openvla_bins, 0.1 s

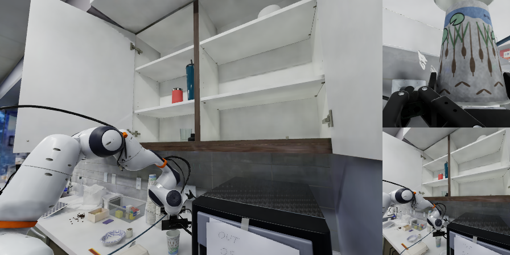R -114 528 958, -11 64 76, -99 -1 -13, 83. Camera 634, -1 -99 12

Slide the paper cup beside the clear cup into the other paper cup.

128 128 128 128 128 128 238
